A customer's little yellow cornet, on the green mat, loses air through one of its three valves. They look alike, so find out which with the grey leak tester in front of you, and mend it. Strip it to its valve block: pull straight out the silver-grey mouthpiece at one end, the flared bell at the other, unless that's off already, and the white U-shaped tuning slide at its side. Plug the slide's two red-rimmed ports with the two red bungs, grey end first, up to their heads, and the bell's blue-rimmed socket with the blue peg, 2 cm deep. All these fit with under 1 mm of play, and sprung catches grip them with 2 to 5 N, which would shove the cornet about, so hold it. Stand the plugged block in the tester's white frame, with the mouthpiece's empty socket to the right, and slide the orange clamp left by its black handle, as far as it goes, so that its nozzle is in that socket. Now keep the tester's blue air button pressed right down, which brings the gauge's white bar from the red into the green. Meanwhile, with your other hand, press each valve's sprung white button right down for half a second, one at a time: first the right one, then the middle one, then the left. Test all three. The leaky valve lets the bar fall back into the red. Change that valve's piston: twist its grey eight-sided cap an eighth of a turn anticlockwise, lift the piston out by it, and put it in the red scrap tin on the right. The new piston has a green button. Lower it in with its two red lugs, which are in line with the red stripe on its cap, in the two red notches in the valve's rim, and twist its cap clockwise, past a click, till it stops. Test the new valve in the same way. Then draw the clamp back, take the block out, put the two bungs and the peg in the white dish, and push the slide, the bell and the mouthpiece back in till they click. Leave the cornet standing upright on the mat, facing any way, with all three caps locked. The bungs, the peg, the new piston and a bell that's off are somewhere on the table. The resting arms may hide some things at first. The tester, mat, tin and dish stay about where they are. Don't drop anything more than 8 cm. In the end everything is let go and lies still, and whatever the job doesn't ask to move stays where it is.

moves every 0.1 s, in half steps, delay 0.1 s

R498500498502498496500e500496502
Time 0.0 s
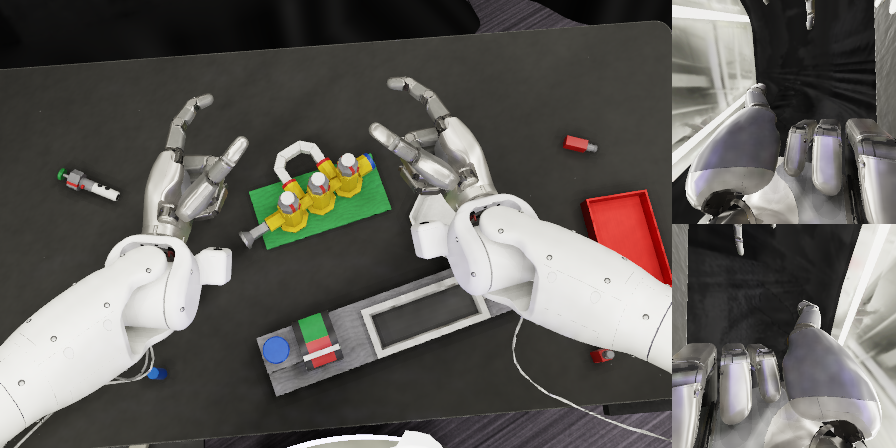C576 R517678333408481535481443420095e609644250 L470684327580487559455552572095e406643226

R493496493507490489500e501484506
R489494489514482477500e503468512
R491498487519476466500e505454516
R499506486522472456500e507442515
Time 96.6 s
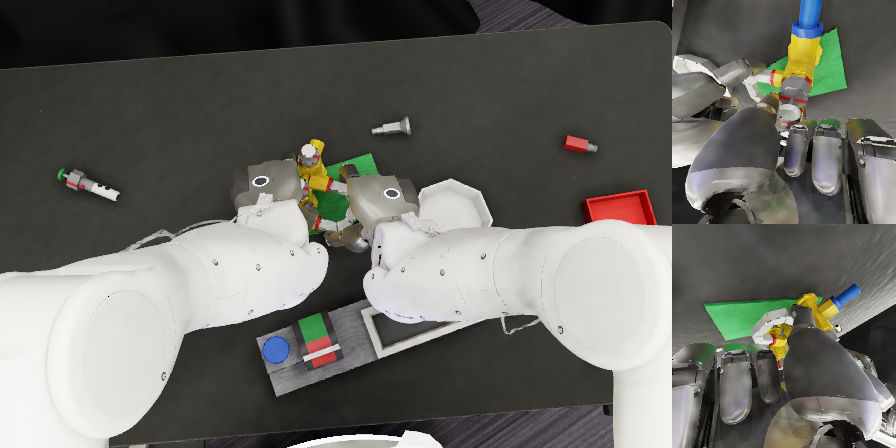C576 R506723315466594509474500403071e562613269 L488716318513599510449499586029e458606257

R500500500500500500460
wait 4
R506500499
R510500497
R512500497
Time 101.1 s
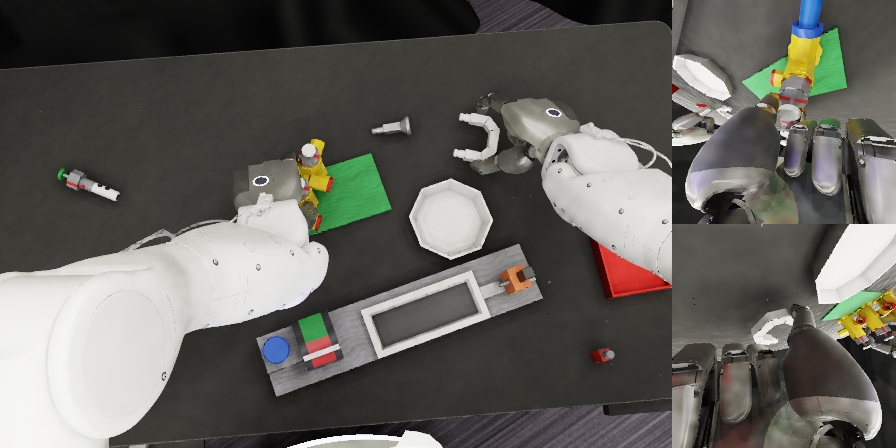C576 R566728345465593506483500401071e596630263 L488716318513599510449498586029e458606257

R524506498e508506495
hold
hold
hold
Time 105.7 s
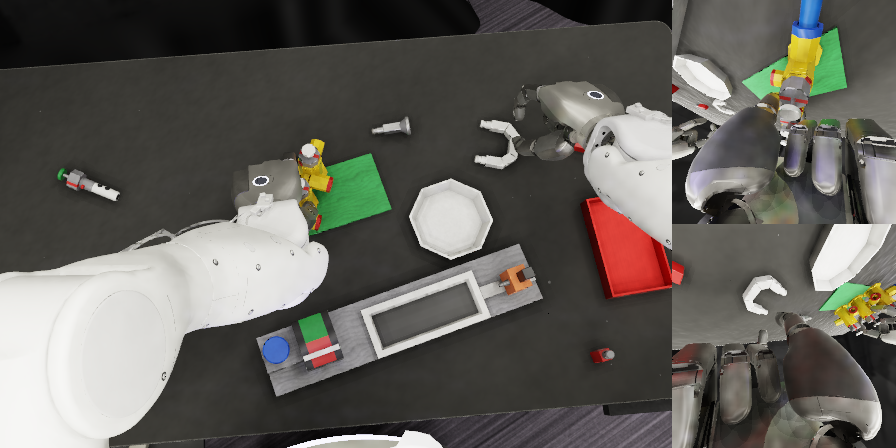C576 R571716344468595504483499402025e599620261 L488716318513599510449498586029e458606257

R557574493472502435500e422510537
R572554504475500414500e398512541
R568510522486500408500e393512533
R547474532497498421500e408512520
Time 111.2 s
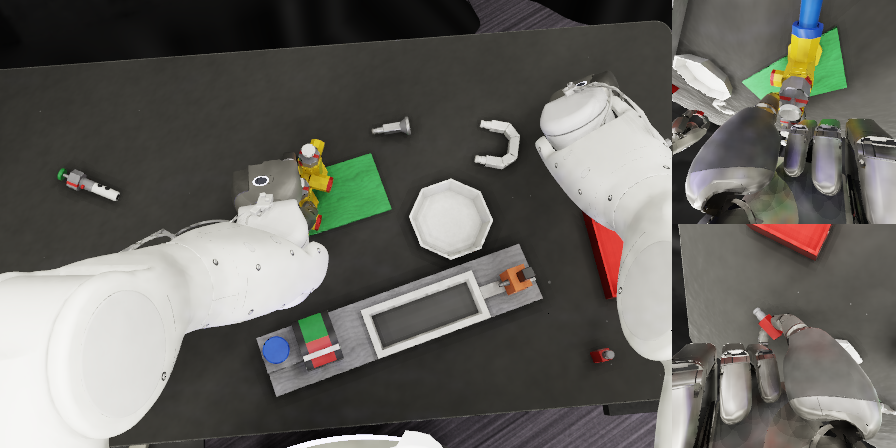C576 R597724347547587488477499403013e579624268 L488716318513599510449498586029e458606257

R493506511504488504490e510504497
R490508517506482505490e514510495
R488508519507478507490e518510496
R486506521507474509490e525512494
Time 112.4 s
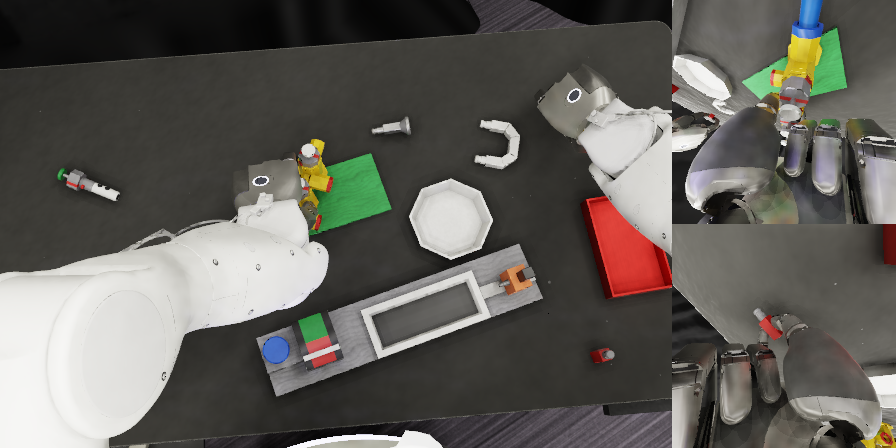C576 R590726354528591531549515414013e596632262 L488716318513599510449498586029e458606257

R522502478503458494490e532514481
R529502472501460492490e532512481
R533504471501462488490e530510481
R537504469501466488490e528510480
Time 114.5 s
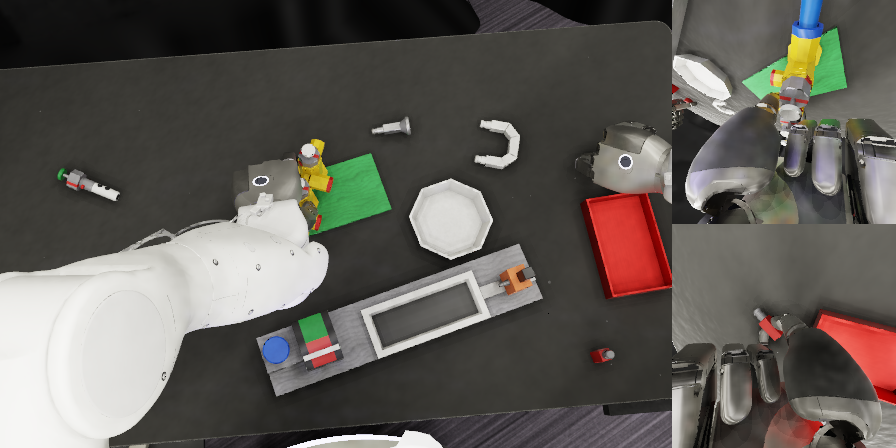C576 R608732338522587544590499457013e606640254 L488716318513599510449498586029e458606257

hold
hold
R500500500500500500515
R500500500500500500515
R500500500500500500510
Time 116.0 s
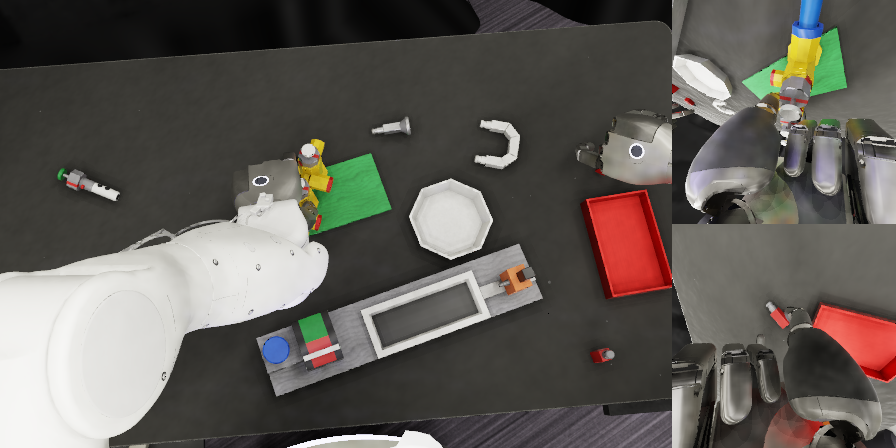C576 R608722338521587544591499458056e612632252 L488716318513599510449498586029e458606257

hold
hold
hold
R500500502500502500500e502498500
R493498509502508502500e498496502
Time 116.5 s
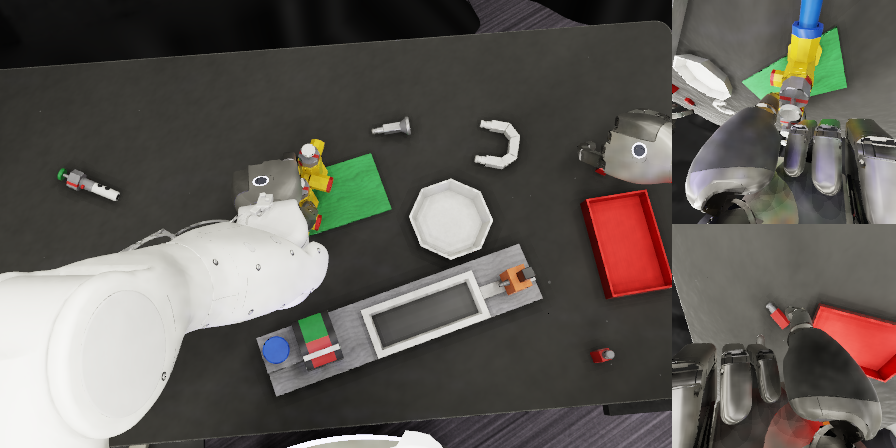C576 R608722339521587544590499457056e611630253 L488716318513599510449498586029e458606257

R484494519503516506500e493496505
R480492526505522508500e489496509
R477492534505528510500e485498513
R477492538505532512500e480498516
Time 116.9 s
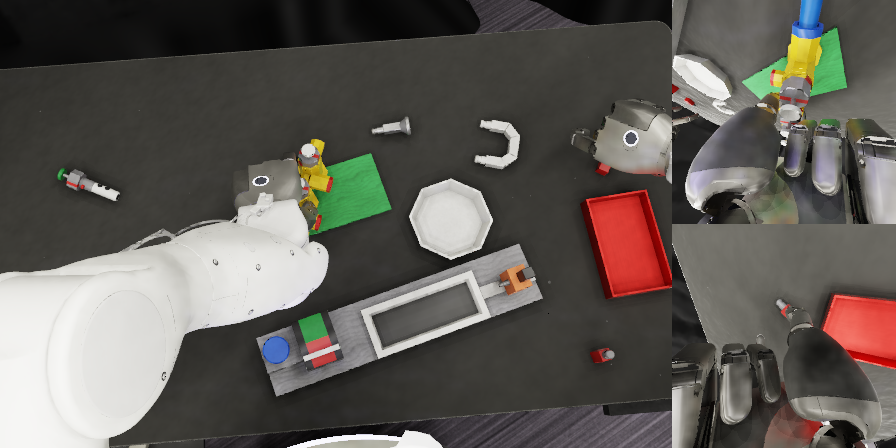C576 R603720344523587543582507443056e609629255 L488716318513599510449498586029e458606257

R478492540505538512500e476496518
R480492540505542512500e474494518
R483494537503544512500e472494518
R489496531501548510500e472492518
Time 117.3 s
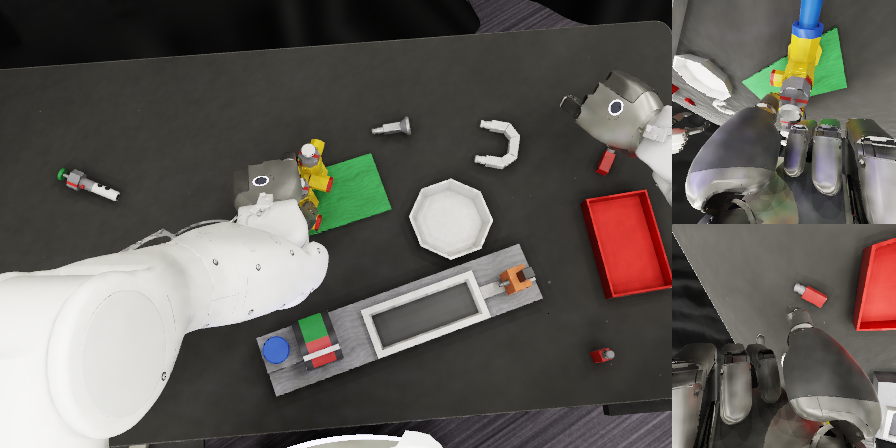C576 R599719353527588538558516420056e604628259 L488716318513599510449498586029e458606257

R494498526499550508500e470492519
R499500516497550506500e468490519
R503502506496550504500e468490517
R506504499492550501500e466490517
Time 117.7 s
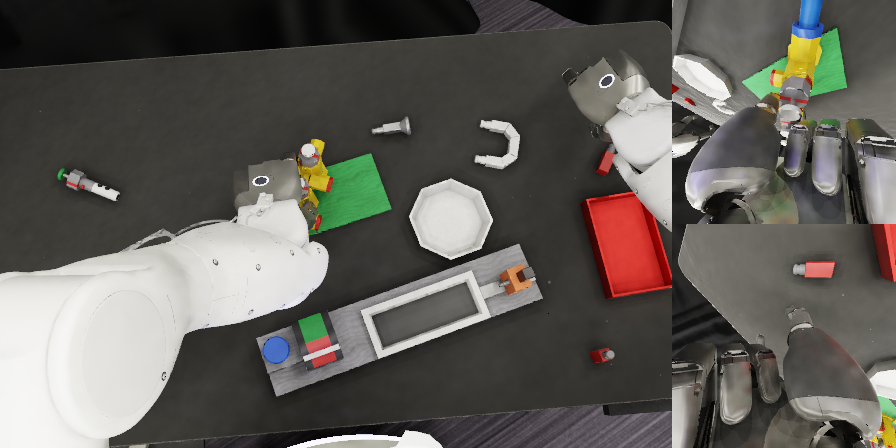C576 R599719357535590524521517404056e597626262 L488716318513599510449498586029e458606257

R507506489490548499500e467490515
R510504481490544497500e469490513
R508504475488542497500e471490511
R507504470488538495500e471490511
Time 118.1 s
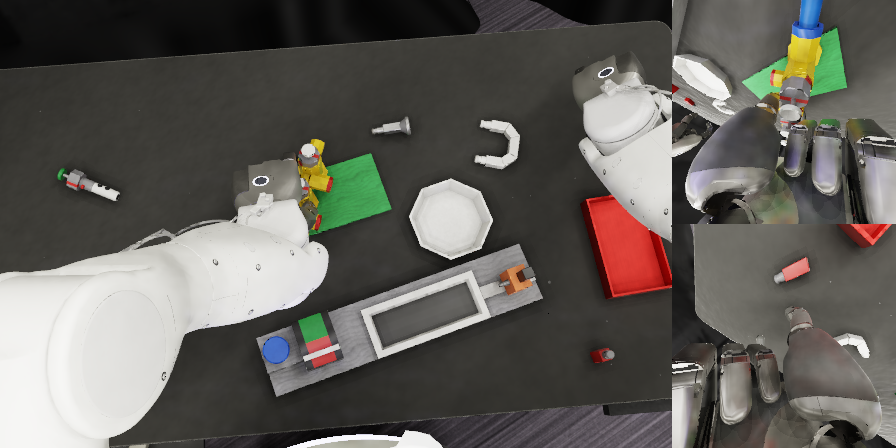C576 R602720353541591502486509401056e590624265 L488716318513599510449498586029e458606257

R505502468489534493500e473490510
R503500468489530493500e477492508
R501498470488524495500e481492506
R500498474490518495500e486492505
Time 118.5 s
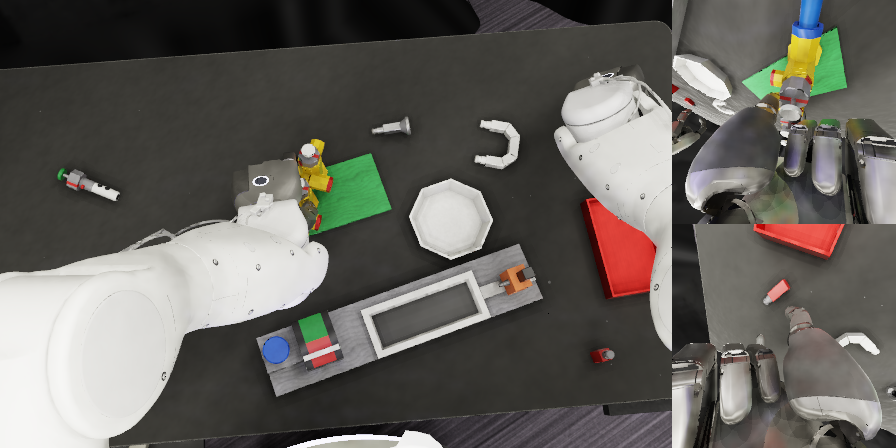C576 R603720346544588484463502407056e585623267 L488716318513599510449498586029e458606257

R500498482494512497500e488494503
R499498490496508500500e494496501
R500498496e498500500
hold
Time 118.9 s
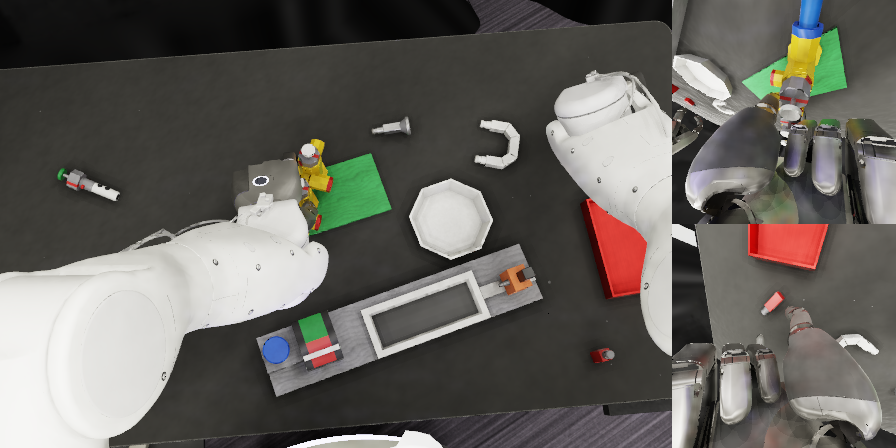C576 R603720344544587479457499409056e584623268 L488716318513599510449498586029e458606257

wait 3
R515520491e504514498
R542558474500504500500e513538493
R549564468e515544491
R523530484e508520495
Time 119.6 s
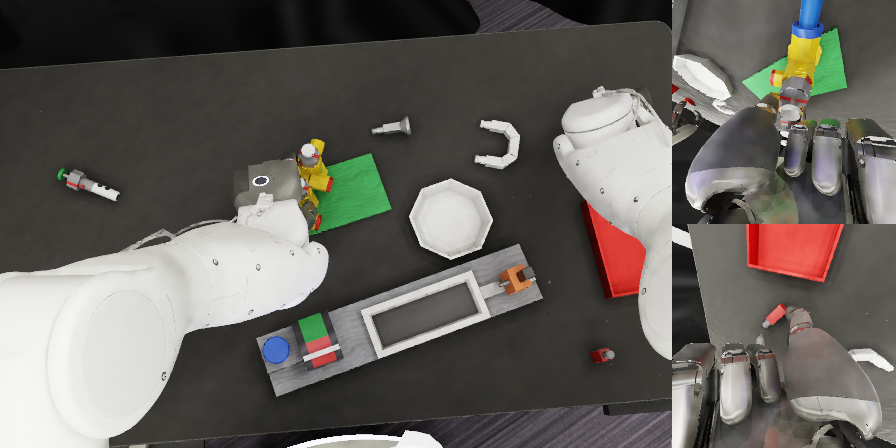C576 R608727340544587478456499410056e585626267 L488716318513599510449498586029e458606257

R504504498
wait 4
R500502500
R500504500
R500504500
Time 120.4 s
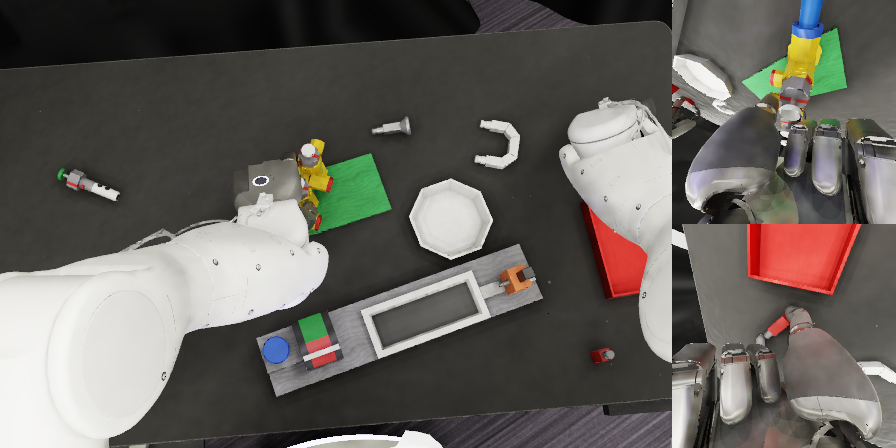C576 R610730339543587478456499410056e586628267 L488716318513599510449498586029e458606257

R498504500
R498504500
hold
hold
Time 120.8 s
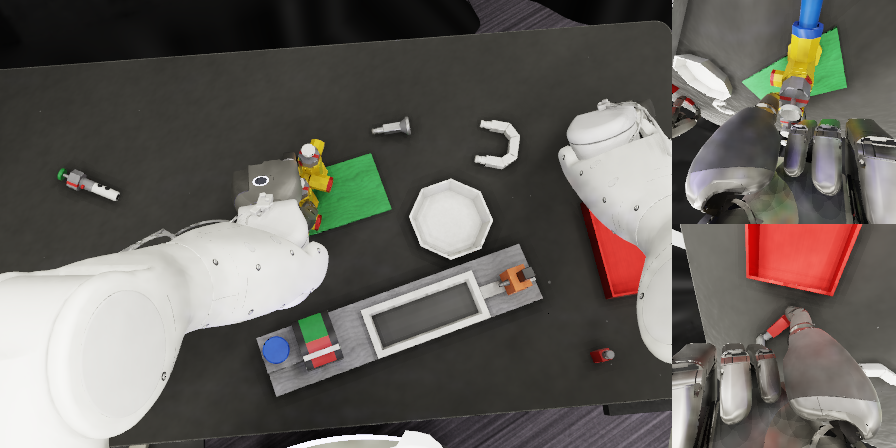C576 R610730339544587478456499410056e586629266 L488716318513599510449498586029e458606257

hold
hold
R500500500500502500460
R500500500500500500460
R500500500500500498460
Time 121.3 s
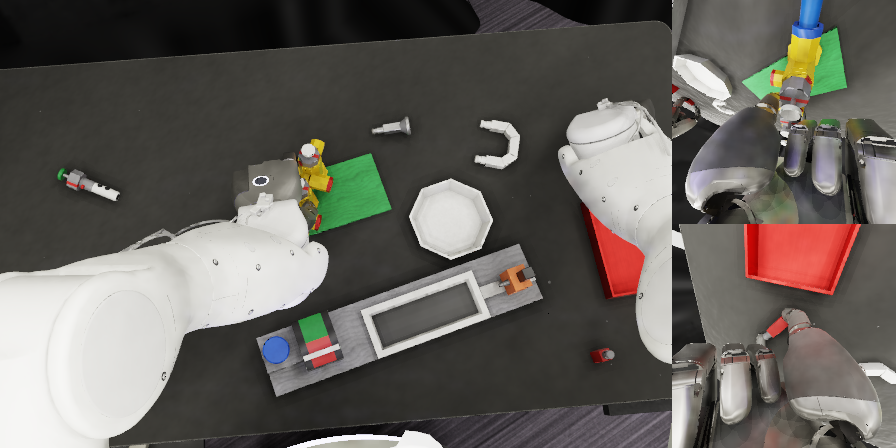C576 R610730339543587478456499410047e585629266 L488716318513599510449498586029e458606257

R500500500500500500460
R500500500500500500460
hold
hold
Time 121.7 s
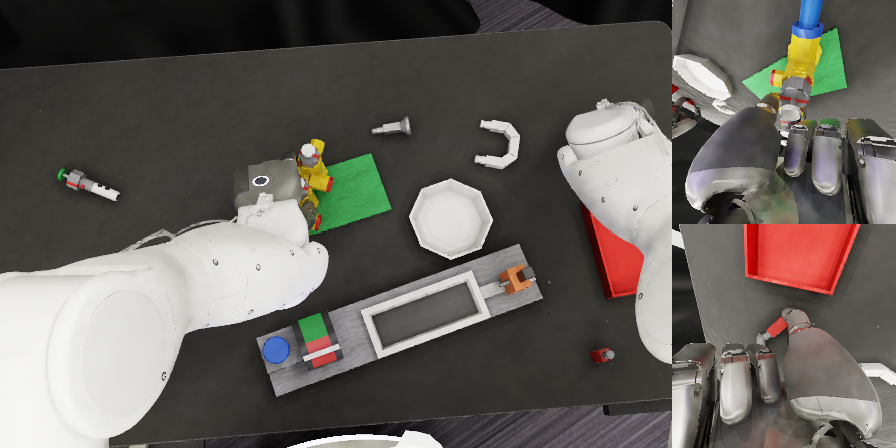C576 R610730339544587478456500410047e586627267 L488716318513599510449498586029e458606257

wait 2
R500470500
R500440500
R504458504
R502492500
hold
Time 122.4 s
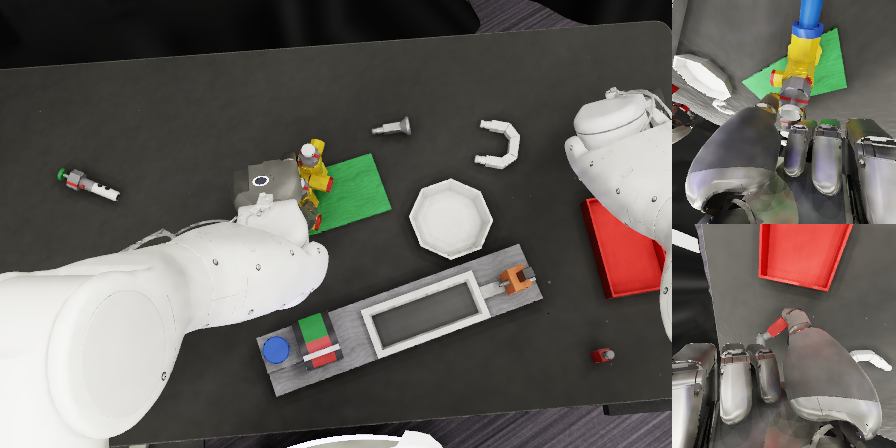C576 R610723339544587478456500410047e587621267 L488716318513599510449498586029e458606257

hold
hold
R501498508502496500490e500502500
R500498526508484501490e502506500
R494498548514470503490e504510498
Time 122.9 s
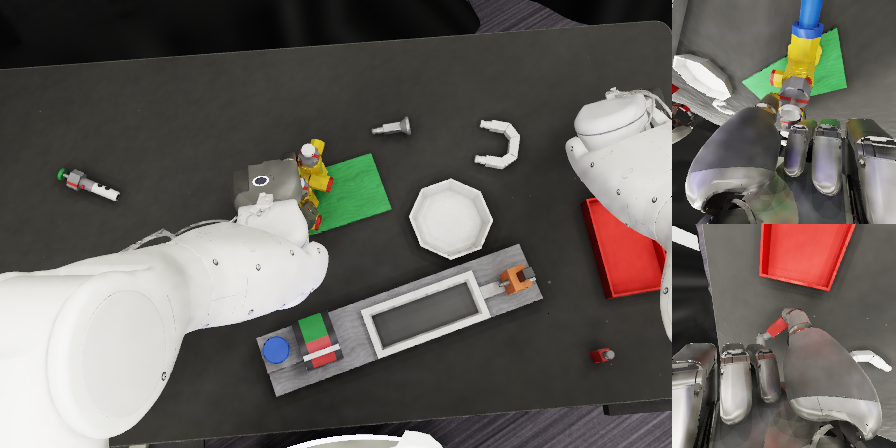C576 R610723341544588481459501409047e587622267 L488716318513599510449498586029e458606257

R487496561516454503490e504514498
R478496562516440501490e506516497
R469498552512432499490e508518497
R463500535506426497490e508518497
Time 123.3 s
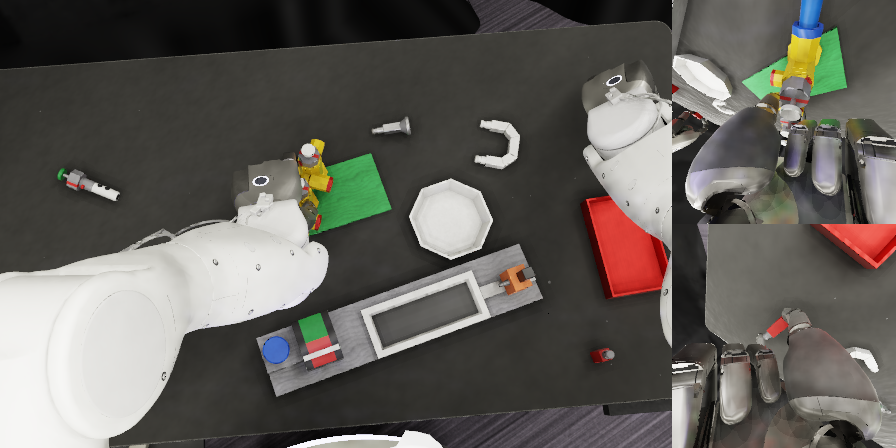C576 R605722355544589514505513401047e589625266 L488716318513599510449498586029e458606257

R459506514499420494490e506518497
R464514493493422489490e507518495
R474518476489430487490e508516495
R483520468487440489490e506512497
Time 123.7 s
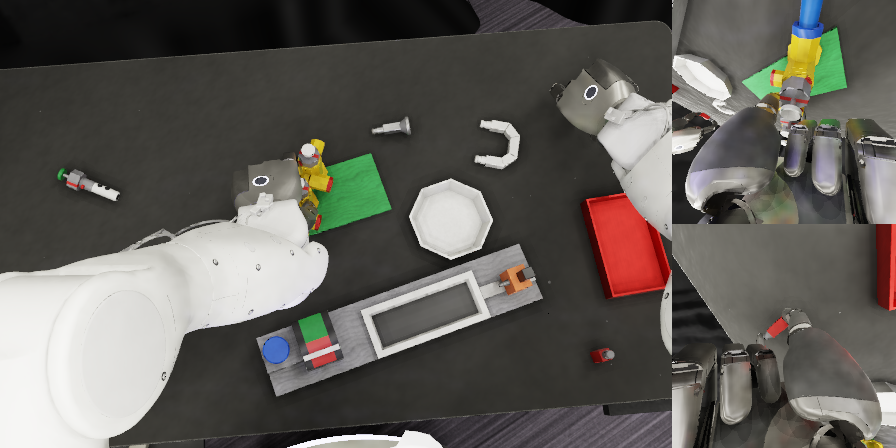C576 R597724354536587534561506421047e590629265 L488716318513599510449498586029e458606257

R492516471489456491490e504510496
R498510480495474493490e502504498
R499504492498490498490e500500500
hold
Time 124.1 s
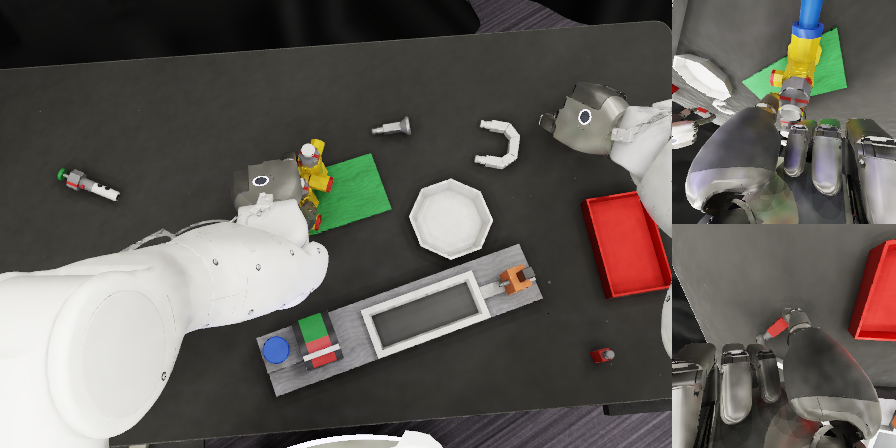C576 R596727350532587537577499436047e591630264 L488716318513599510449498586029e458606257

hold
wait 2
R500506500e498508500
R500520500e496526498
R500524500e494528495
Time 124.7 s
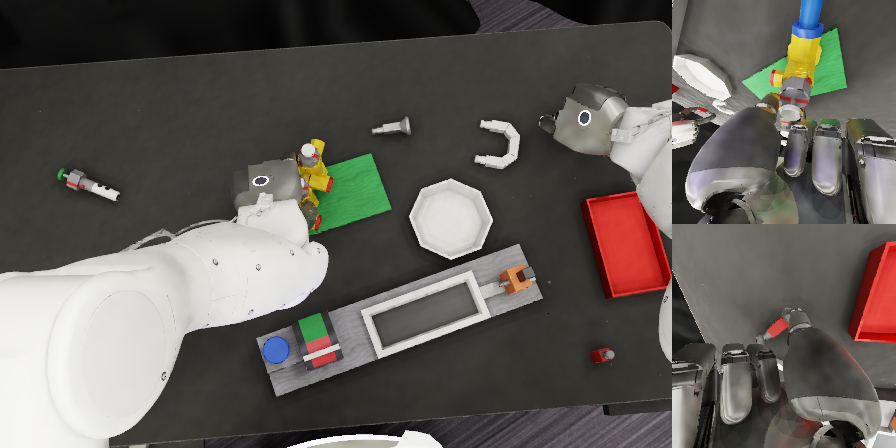C576 R596728350532587537577499436047e591632264 L488716318513599510449498586029e458606257

R500512500e498514498
hold
hold
hold
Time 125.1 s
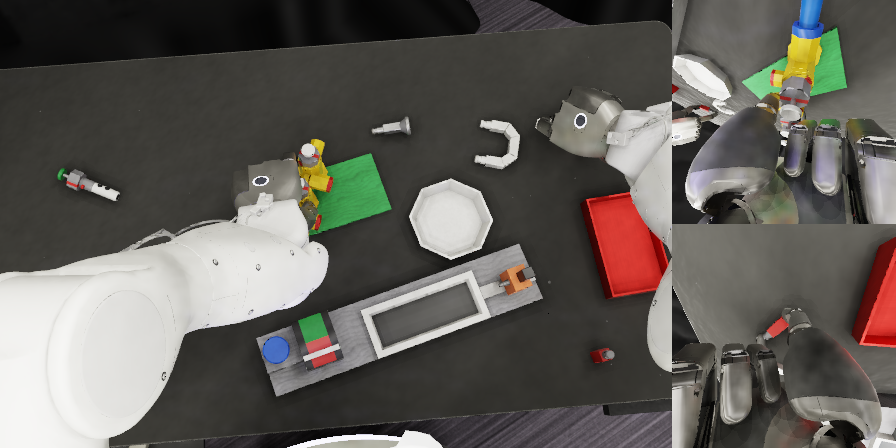C576 R596730350532587537577499436047e590635264 L488716318513599510449498586029e458606257

hold
R500500498500502500516
R500500498500500500516
R502498502500500500513
hold
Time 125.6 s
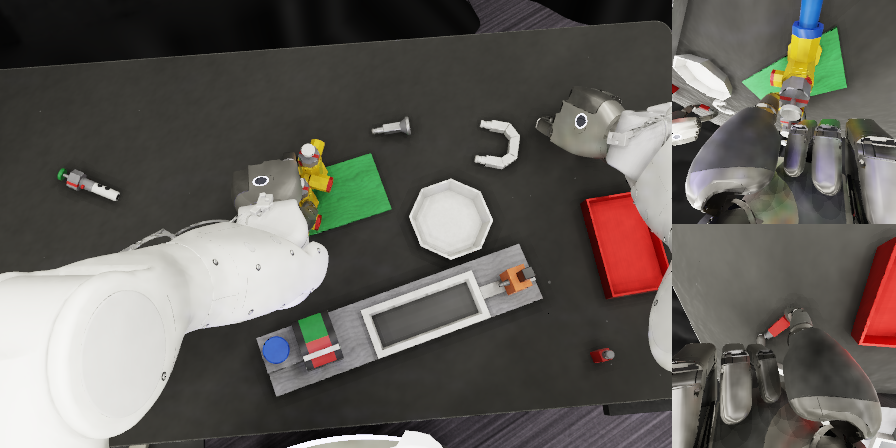C576 R596730350532587537577499436056e590635264 L488716318513599510449498586029e458606257

hold
hold
hold
R500480500
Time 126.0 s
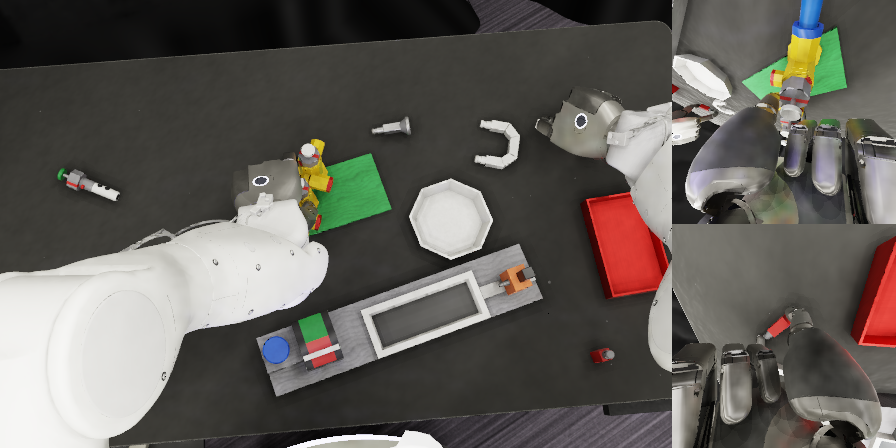C576 R596730350532587537577499436057e591633264 L488716318513599510449498586029e458606257

R500460500
R502452502502500500467
R500454500500500500467
R500474502500500500490
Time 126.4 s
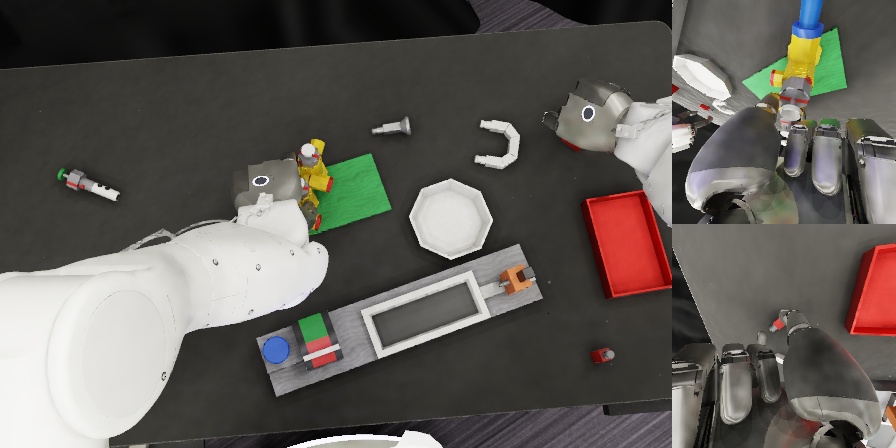C576 R596721350532587537576499436024e592626265 L488716318513599510449498586029e458606257

R502494502
hold
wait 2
R496502500502506504500e502500500
R486504505505520516500e508504497
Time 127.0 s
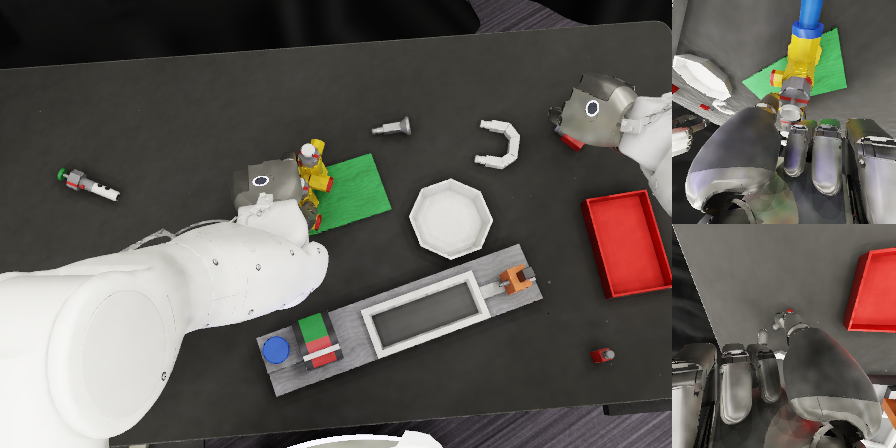C576 R595720350531587537575501434024e594624264 L488716318513599510449498586029e458606257

R477504514507540535500e517512491
R477506516510556547500e523518488
R484504517507570555500e529518485
R495502514503580558500e534520481
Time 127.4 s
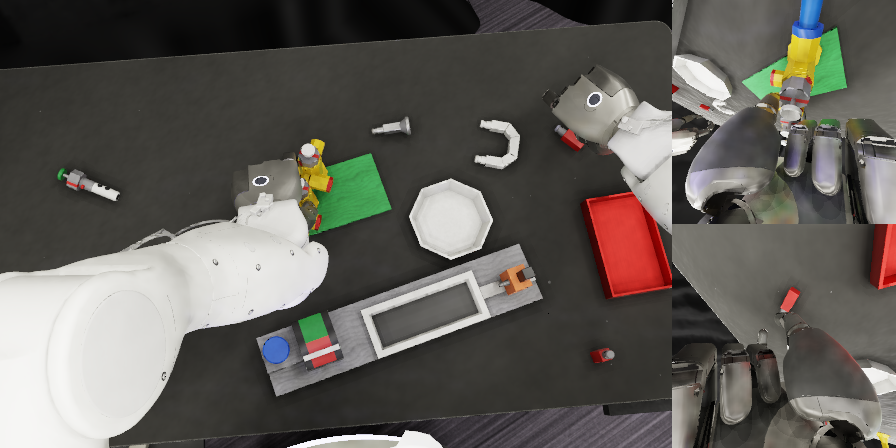C576 R590721354514593533537526411024e598626262 L488716318513599510449498586029e458606257

R505502507497584560500e534518479
R514504497491582559500e534518477
R515506489487576555500e534516477
R514504483483566551500e530512479
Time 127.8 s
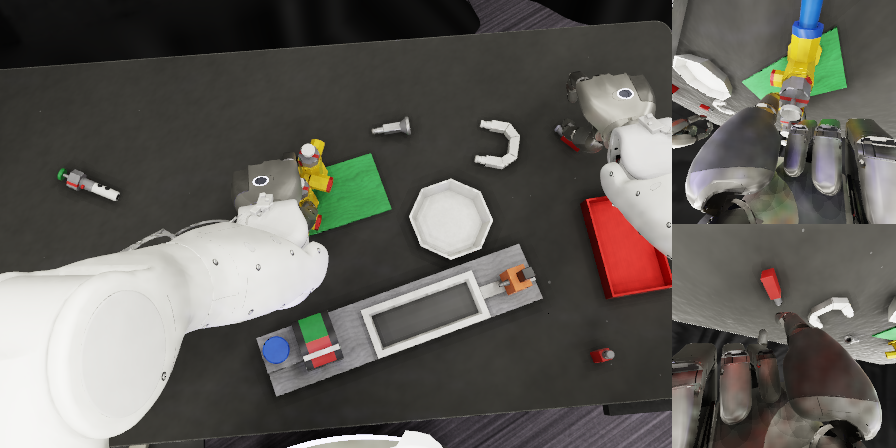C576 R592721354489596526465521409024e605630257 L488716318513599510449498586029e458606257

R508504483484552543500e526510480
R503502484487538531500e519508486
R501500488490522517500e511502491
R500500496497508506500e504502496
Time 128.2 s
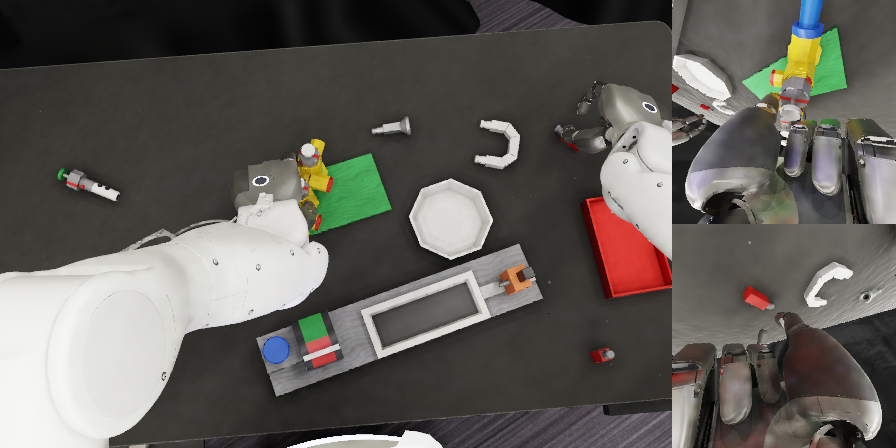C576 R594721351473594522436500423024e609632254 L488716318513599510449498586029e458606257

hold
hold
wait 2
R507522495e496514500
R516562483e488538499
